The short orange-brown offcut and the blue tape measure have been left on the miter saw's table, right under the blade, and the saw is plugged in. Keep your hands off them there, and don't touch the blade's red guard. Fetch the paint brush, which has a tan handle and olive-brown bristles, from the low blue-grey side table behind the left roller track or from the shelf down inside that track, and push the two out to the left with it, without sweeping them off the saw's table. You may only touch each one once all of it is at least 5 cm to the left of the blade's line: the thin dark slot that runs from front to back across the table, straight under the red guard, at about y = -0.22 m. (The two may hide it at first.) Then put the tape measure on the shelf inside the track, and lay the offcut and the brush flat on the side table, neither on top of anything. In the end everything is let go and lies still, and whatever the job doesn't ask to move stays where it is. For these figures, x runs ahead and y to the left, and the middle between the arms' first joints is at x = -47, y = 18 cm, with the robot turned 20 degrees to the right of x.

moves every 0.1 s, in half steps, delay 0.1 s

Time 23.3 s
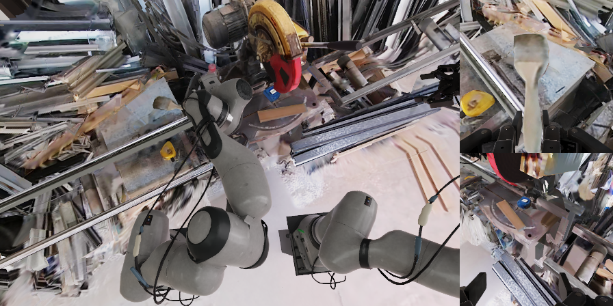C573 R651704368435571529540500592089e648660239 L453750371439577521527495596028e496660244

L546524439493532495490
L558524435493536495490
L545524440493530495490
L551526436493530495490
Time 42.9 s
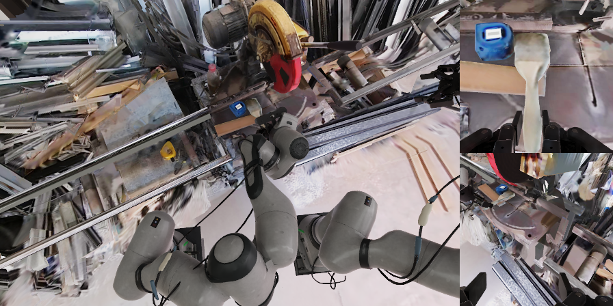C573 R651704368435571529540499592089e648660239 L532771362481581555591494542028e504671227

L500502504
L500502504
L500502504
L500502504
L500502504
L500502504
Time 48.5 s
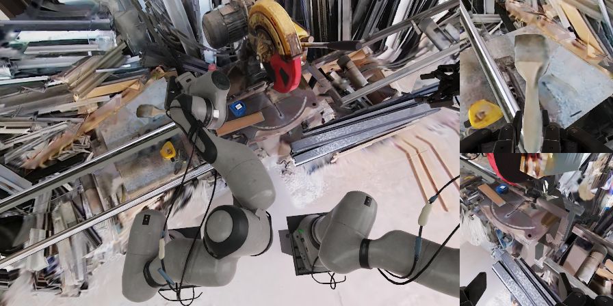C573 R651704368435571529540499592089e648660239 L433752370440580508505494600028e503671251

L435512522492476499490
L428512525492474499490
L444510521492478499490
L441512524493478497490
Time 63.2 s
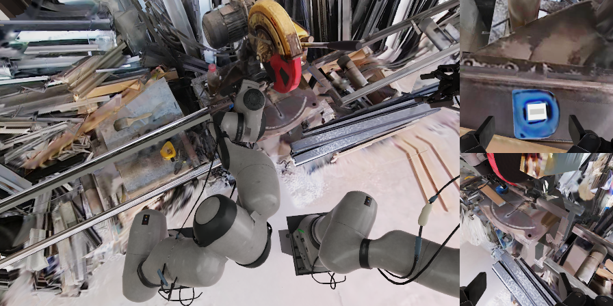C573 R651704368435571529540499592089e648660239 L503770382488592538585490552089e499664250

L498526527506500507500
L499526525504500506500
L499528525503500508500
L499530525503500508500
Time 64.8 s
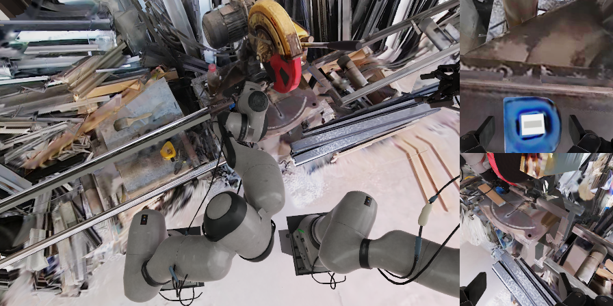C573 R651704368435571529540499592089e648660239 L503776386483591539585494552089e503671252

L499494497
L499496497
L499496497
L499496497
L499496497
L499496497
L500496496
L500496496
L500496496
L498498495
L498500495
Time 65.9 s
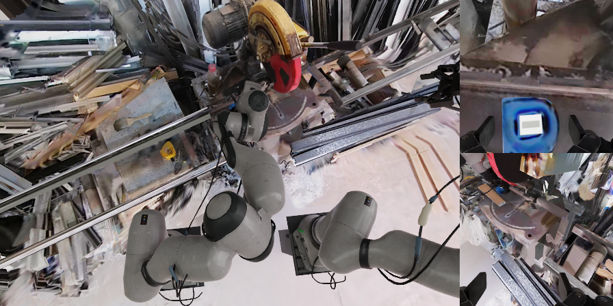C573 R651704368435571529540499592089e648660239 L503775386484591539585493552089e503671252

L498500495
L498502495
L497502497
L499502497
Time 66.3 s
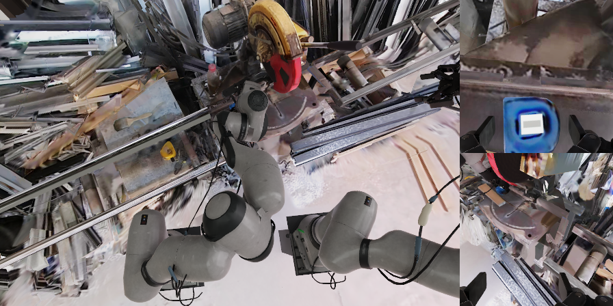C573 R651704368435571529540499592089e648660239 L503775386484591539585493552089e502671252

hold
L503500499500502500460
L503500499500502500460
L503500499500502500460
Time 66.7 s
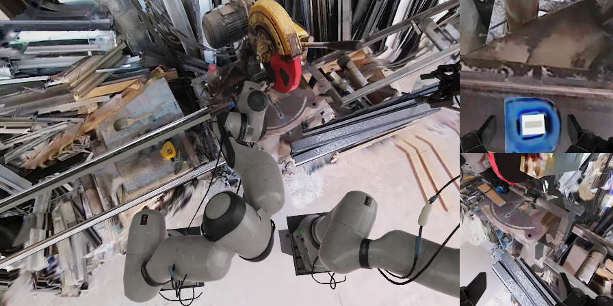C573 R651704368435571529540499592089e648660239 L503775386484591539585493552081e502671252

L501500498500502500460
L501500498500502500460
L501502498500502500460
L501502498500500500460
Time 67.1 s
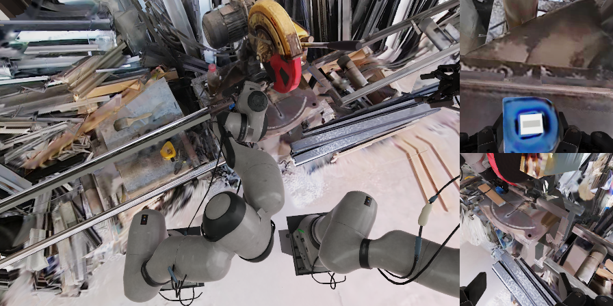C573 R651704368435571529540499592089e648660239 L503775385484591539585493552064e502671252

L501502498500500500460
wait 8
L490458492
L479416483500496500490
L454410469498488499490
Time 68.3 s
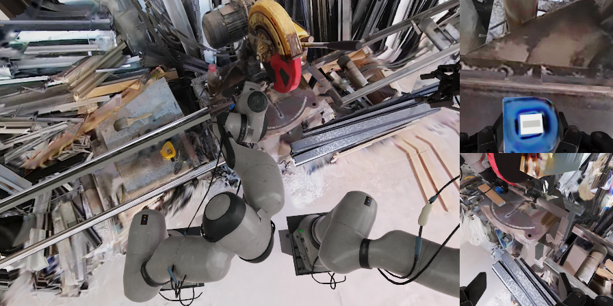C573 R651704368435571529540499592089e648660239 L503774385484590539585493552064e502670251

L434418455498478499490
L421440445496472500490
L411466441497466503490
L411480441496464505490
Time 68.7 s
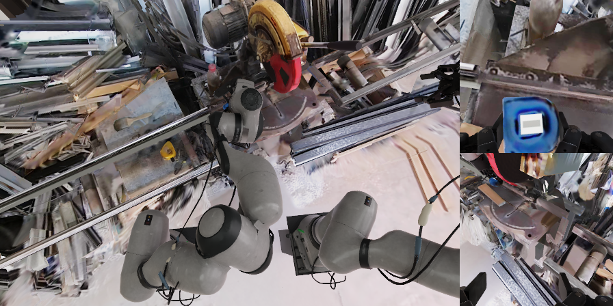C573 R651704368435571529540499592089e648660239 L495764379483591537580491559064e500665244

L413486444498462506490
L412486446500462506490
L409482447502460507490
L408480449502460507490
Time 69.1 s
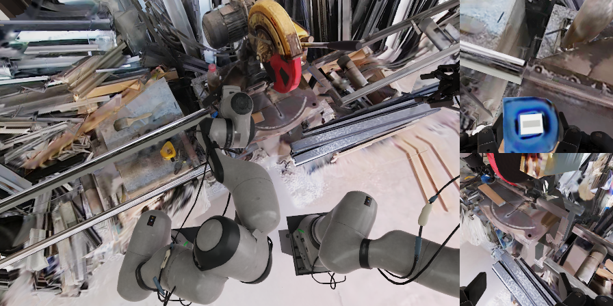C573 R651704368435571529540499592089e648660239 L483765370478592531569493572064e500663238

L408480451503460510490
L407478452503460510490
L408478455503460510490
L406476454504460512490
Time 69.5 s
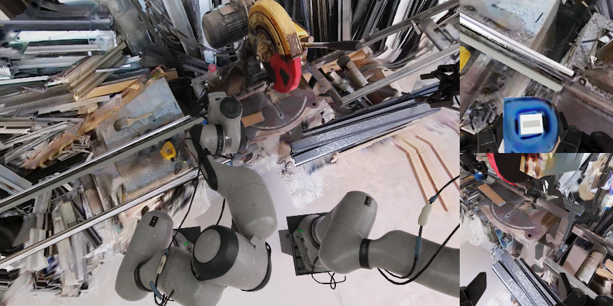C573 R651704368435571529540499592089e648660239 L471766361473593525555494583064e499662234

L406476454504460512490
L408474455504460512490
L406474454504460512490
L406472454504460512490
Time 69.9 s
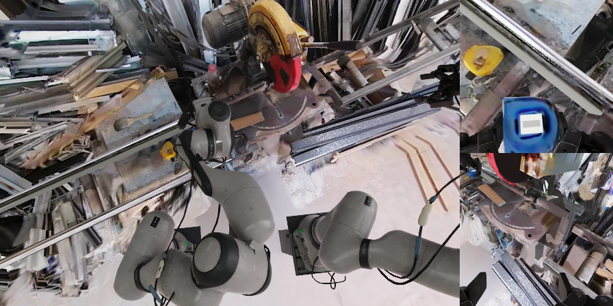C573 R651704368435571529540499592089e648660239 L459767352469593518539495592064e499662231

L408472455504460512490
L408472455506460513490
L411472454506460513490
L411472454503460514490
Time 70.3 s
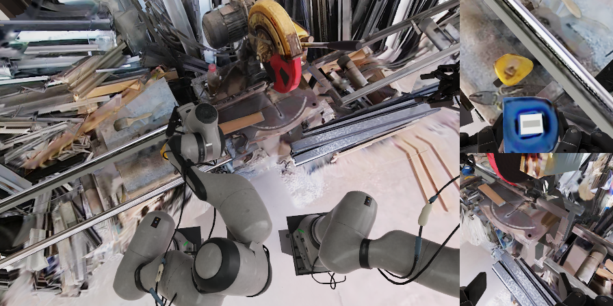C573 R651704368435571529540499592089e648660239 L446767344466593511522497598064e500663230

L411472454504460512490
L411470454504460512490
L410470456504460512490
L408472455504460512490
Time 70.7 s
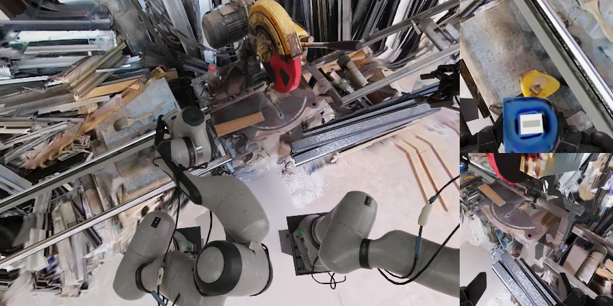C573 R651704368435571529540499592089e648660239 L434768335464593503504498600064e501664230

L407476457501460513490
L405478456501460513490
L406488461502462512490
L408500461502464512490
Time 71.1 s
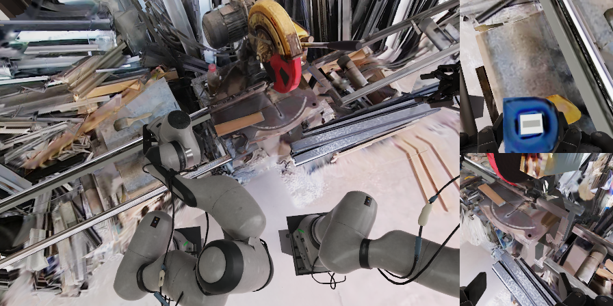C573 R651704368435571529540499592089e648660239 L423769327463593496486499599064e501665231

L411510463502466512490
L426532475503474510490
L437550486504480510490
L445564493504486510490
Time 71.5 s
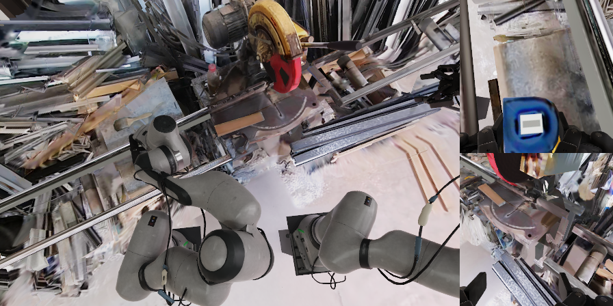C573 R651704368435571529540499592089e648660239 L411774319463592489472500596064e502666238

L457568500505492509490
L465562508504496506490
L473552513
L477542515
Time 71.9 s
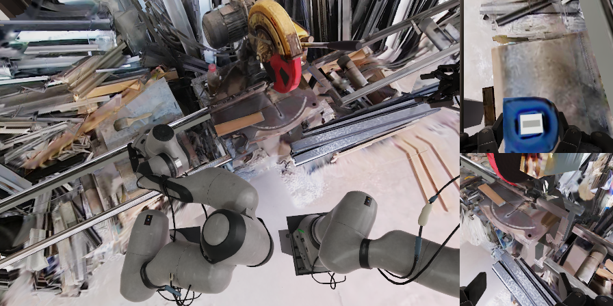C573 R651704368435571529540499592089e648660239 L406785315461591488468499595064e502668246

L482532519e504522545
L487522523e506522535
L490516526
L491514529
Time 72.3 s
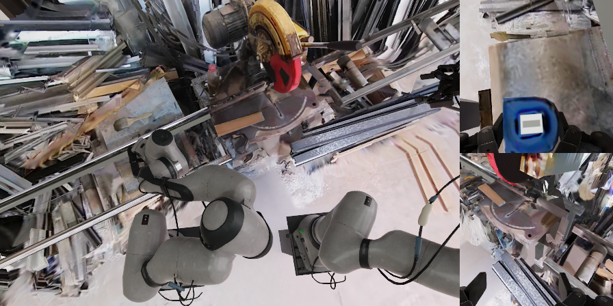C573 R651704368435571529540499592089e648660239 L404791314461591487467499595064e502669251

L490514530
L488514530
L488514530
L488514530
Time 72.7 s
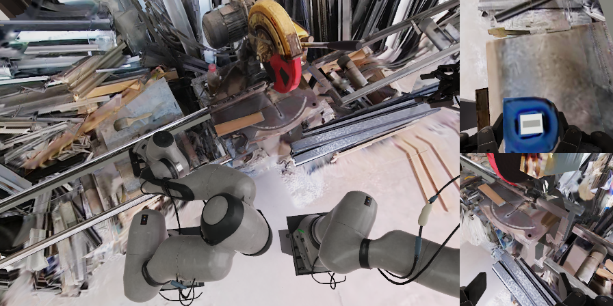C573 R651704368435571529540499592089e648660239 L404794314461591488468499595064e502670253

L488508530
L489502528
L489498528
L489496528
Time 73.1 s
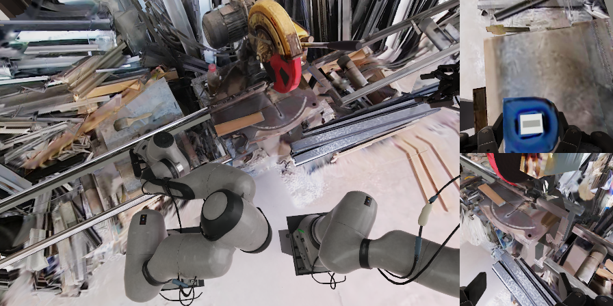C573 R651704368435571529540499592089e648660239 L404796314461591488468499595064e501670255

L489496528
L489496528
L488496525
L489498517
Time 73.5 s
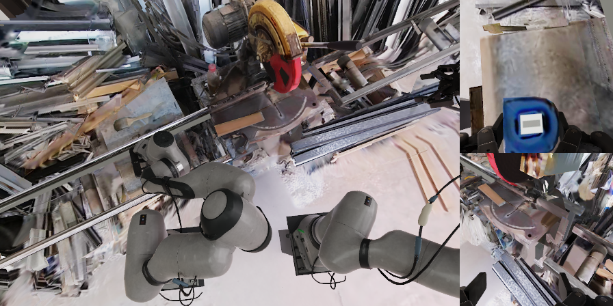C573 R651704368435571529540499592089e648660239 L404796315462592489468498595064e501671256

L490498509
L492498503
L496500499
hold
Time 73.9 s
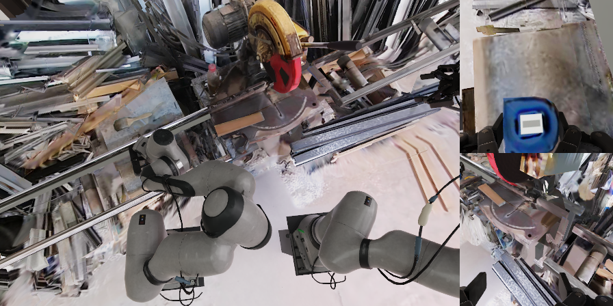C573 R651704368435571529540499592089e648660239 L403795318460591489468497595064e502672257

L501500496
L503500497
L505500498
L505500498
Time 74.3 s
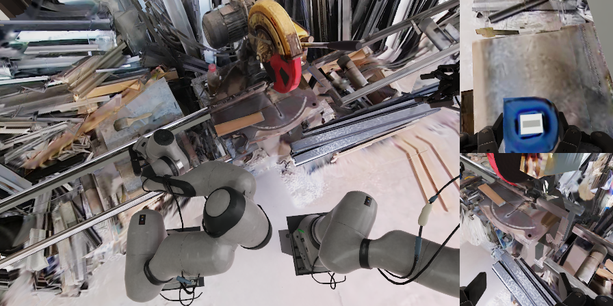C573 R651704368435571529540499592089e648660239 L402795317459591489468497595064e502673257

L505500498
L505498498
L504498500
L504498500
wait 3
